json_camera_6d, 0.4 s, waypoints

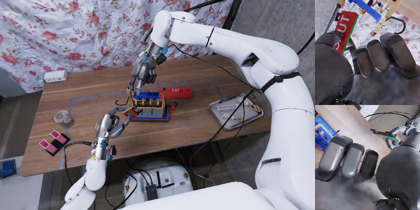R -79 -49 663, -2 100 7, 28 7 -96, 90, tips -57 -105 237, -61 -211 243, -20 -140 138, -1 -142 133, 16 -150 128. L -122 37 685, 79 -29 54, -56 -70 44, 6, tips -79 153 209, -78 172 214, -43 153 124, -25 150 119, -9 162 112. Camera 878, 0 -57 -83
{"right": {"position": [-0.079, -0.049, 0.663], "rotation": [0.960, -0.001, 0.281, 0.280, 0.070, -0.957], "gripper": 0.090, "thumb": [-0.057, -0.105, 0.237], "index": [-0.061, -0.211, 0.243], "middle": [-0.020, -0.140, 0.138], "ring": [-0.001, -0.142, 0.133], "little": [0.016, -0.150, 0.128]}, "left": {"position": [-0.122, 0.037, 0.685], "rotation": [-0.251, 0.650, 0.717, -0.556, -0.704, 0.443], "gripper": 0.006, "thumb": [-0.079, 0.153, 0.209], "index": [-0.078, 0.172, 0.214], "middle": [-0.043, 0.153, 0.124], "ring": [-0.025, 0.150, 0.119], "little": [-0.009, 0.162, 0.112]}}

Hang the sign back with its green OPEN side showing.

{"right": {"position": [-0.083, -0.030, 0.688], "rotation": [0.993, 0.111, 0.047, 0.055, -0.076, -0.996], "gripper": 0.092, "thumb": [-0.057, -0.106, 0.237], "index": [-0.061, -0.211, 0.243], "middle": [-0.020, -0.140, 0.138], "ring": [-0.001, -0.141, 0.133], "little": [0.016, -0.150, 0.128]}, "left": {"position": [-0.124, 0.041, 0.698], "rotation": [-0.414, 0.566, 0.713, -0.593, -0.762, 0.261], "gripper": 0.000, "thumb": [-0.079, 0.153, 0.209], "index": [-0.078, 0.172, 0.214], "middle": [-0.043, 0.153, 0.124], "ring": [-0.025, 0.150, 0.119], "little": [-0.009, 0.162, 0.112]}}
